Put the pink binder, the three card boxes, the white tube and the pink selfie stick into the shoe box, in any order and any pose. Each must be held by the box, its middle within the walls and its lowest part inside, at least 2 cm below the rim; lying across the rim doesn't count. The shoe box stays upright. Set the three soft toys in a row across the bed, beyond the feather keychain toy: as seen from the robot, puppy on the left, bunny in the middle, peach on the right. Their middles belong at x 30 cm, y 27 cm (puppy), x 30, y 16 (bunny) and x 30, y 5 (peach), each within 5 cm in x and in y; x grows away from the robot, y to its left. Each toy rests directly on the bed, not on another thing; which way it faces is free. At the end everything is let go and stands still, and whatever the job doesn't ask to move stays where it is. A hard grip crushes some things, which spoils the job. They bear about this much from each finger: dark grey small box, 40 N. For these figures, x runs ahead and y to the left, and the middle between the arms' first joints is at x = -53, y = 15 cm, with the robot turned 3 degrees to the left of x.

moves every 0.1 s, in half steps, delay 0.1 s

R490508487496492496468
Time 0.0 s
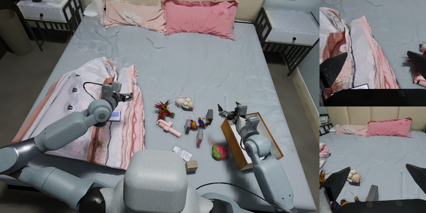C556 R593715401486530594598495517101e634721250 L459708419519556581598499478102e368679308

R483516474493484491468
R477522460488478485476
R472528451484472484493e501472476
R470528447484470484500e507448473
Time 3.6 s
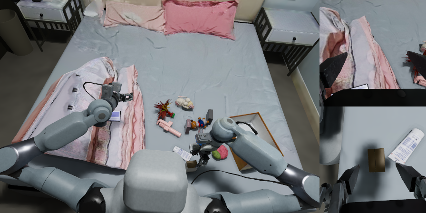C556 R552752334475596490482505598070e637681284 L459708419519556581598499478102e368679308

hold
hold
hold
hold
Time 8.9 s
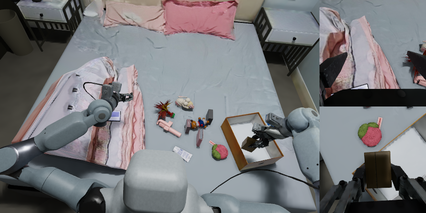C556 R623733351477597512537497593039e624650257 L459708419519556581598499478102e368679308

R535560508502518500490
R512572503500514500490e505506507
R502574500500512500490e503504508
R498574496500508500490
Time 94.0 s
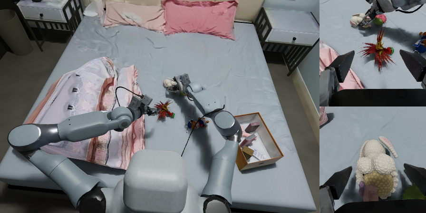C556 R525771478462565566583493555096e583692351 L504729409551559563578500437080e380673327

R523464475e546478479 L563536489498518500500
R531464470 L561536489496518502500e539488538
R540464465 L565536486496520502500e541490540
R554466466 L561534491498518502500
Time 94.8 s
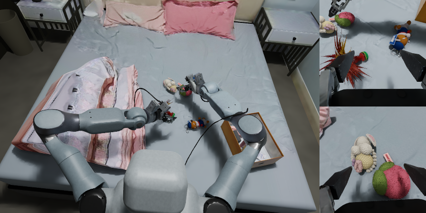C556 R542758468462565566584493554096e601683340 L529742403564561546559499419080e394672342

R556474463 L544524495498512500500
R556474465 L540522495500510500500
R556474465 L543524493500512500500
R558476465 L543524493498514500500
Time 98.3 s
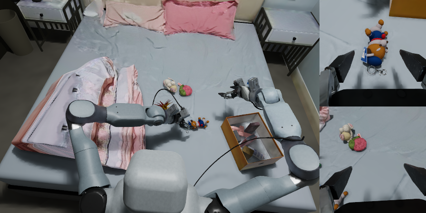C556 R601731436462565566583493555096e628668300 L558757396574564523532498405080e419677357

L531544505
L523540511
L521534510
L515524506
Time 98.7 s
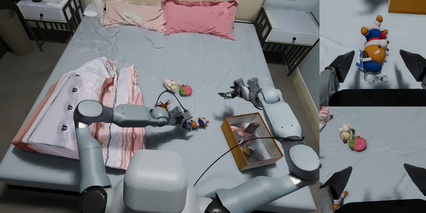C556 R601731436462565566583493555096e628668300 L564765396574564521529498404080e424681360

L511518507
L511516507
L511516505
L508514503
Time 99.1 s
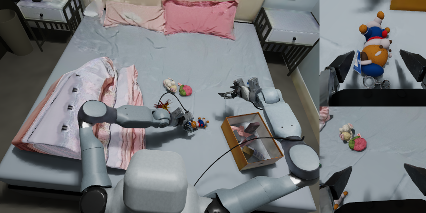C556 R601731436462565566583493555096e628668300 L566769397574564521529498404080e427684361

L507512505e502520504
L509512505e502522504
L508508503
L506502503500500498460
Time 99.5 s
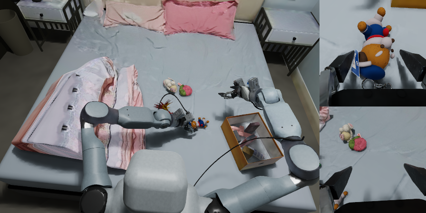C556 R601731436462565566583493555096e628668300 L567772398574564521529498404080e428687362

L504498502500500498460
L502496502502500498460
L502496500502500500460
L502496500500500500460
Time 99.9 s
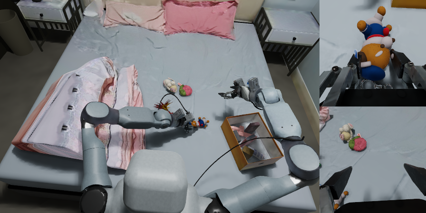C556 R601731436462565566583493555096e628668300 L568772398574563521529498404042e429688362

L500496500500500500460
L502496500500500500460
L502498500500500500460
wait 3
L500482500
L500464500
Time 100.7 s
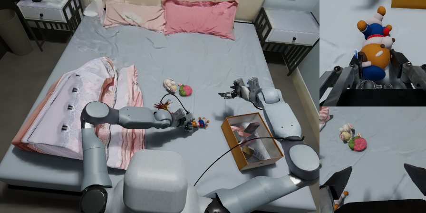C556 R601731436462565566583493555096e628668300 L568772398574564521529498404040e429687362

L500430502502496498490
L498410502500490498490
L491400513500482500490
L482402522502476500490
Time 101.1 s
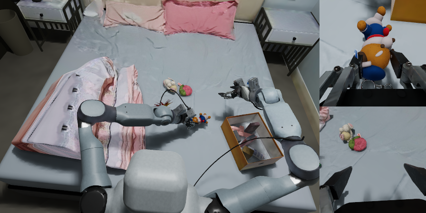C556 R601731436462565566583493555096e628668300 L568758399573564525535497406040e426681360

L472426535502474500490
L465448542502478500490
L459464549500480500490
L456464555500478498490
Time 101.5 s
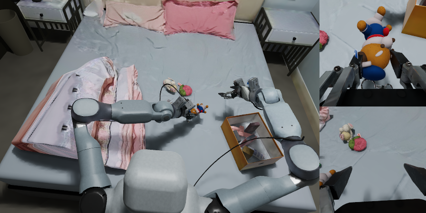C556 R601731436462565566583493555096e628668300 L562745407567564537550498413040e423675358

L458466557500478500490
L456468557500478500490e491474489
L456468557502478500490e493472489
L451470562502478500490
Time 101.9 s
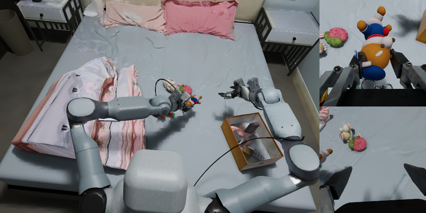C556 R601731436462565566583493555096e628668300 L554738418561564547562497422040e421672356

L451480562500478500490
L449488564500476500490
L451492562500478500490
L451496562500478500490
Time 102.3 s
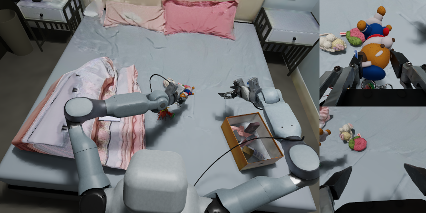C556 R601731436462565566583493555096e628668300 L545735430553564556574498432040e420669355

L447500564500476500490
L449502562500478500490
L451504562500478500490e506494499
L451502562500478500490e510494501
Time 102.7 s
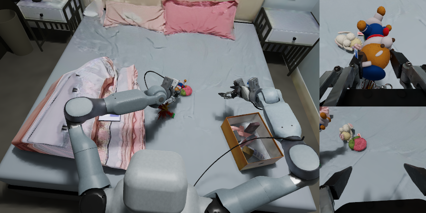C556 R601731436462565566583493555096e628668300 L536734443544564563583497445040e420670355

L451500562502478500490
L451504562502476500490
L452516558500478500490
L456528555498478500490
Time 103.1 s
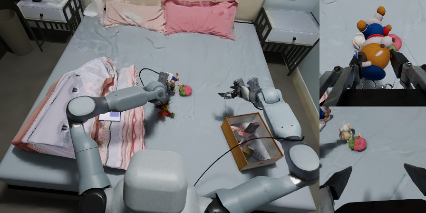C556 R601731436462565566583493555096e628668300 L526734455534563570591498458040e422670356

L452534556500476500490
L458544551500478500490
L459550549498478500490
L459552547498478500490
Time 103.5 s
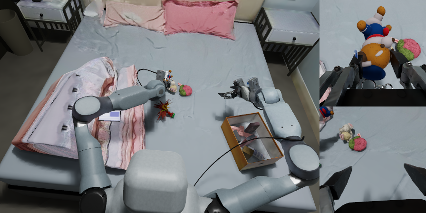C556 R601731436462565566583493555096e628668300 L518741466523563574596497472040e426674359

L459550547500478500490
L459550547500478500490
L459552547500478502490
L459552547500478502490
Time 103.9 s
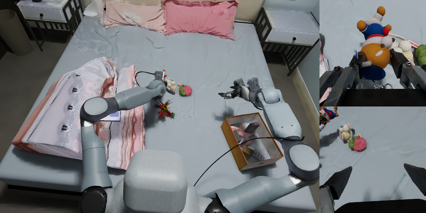C556 R601731436462565566583493555096e628668300 L510750476512563577599497487040e431681361

L464556538500480500490e526552513
L469556532500484500490e519552510
L480544520498490498490
L489534511
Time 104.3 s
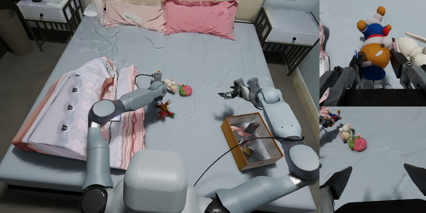C556 R601731436462565566583493555096e628668300 L504760483503563578600498498040e436689364

L493530507
L496534502500498500490
L498530502
L498522504
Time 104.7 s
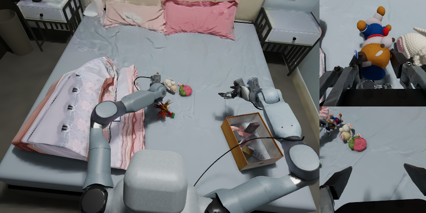C556 R601731436462565566583493555096e628668300 L503766484501564577600497501040e438693364

L496518504e500522500
L494518503e498522500
L496520498
L492518501
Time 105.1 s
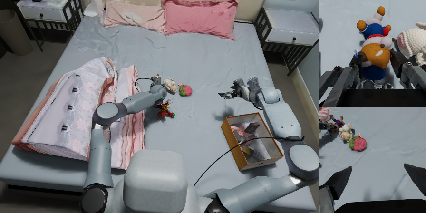C556 R601731436462565566583493555096e628668300 L503770484501564577600497500040e439696364

L494512503
L496508502
L496504502
hold
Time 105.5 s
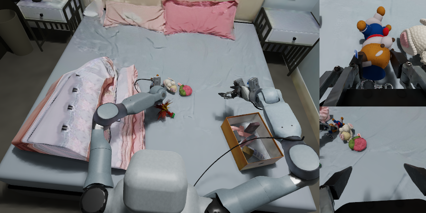C556 R601732436462565566583493555096e628668300 L503771485501564577600497501040e439697364

hold
hold
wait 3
L500498500500500500534
L500498498500500500534
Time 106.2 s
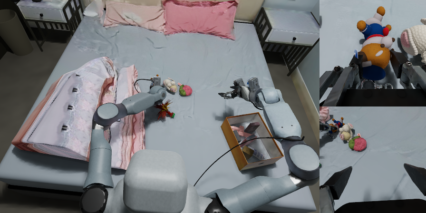C556 R601732436462565566583493555096e628668300 L503772485501564577600497501041e439697364

L500498498500500500530
L500498498500500500512
L498498500
L498498500
